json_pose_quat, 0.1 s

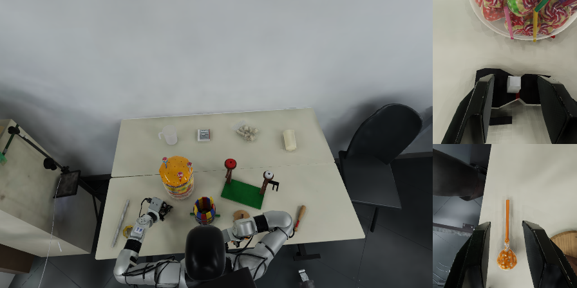R 144 -106 48, -4 11 -99, 97 23 -1, 26. L 323 213 20, 70 -41 -58, -49 -87 2, 36. Camera -106 -13 1159, 57 -3 -82, -5 -100 0
{"right": {"position": [0.144, -0.106, 0.048], "rotation": [0.049, -0.619, -0.784, -0.030], "gripper": 0.026}, "left": {"position": [0.323, 0.213, 0.020], "rotation": [0.125, 0.861, -0.222, 0.440], "gripper": 0.036}}

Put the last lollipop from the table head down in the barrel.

{"right": {"position": [0.144, -0.104, 0.033], "rotation": [0.046, -0.617, -0.785, -0.034]}, "left": {"gripper": 0.035}}
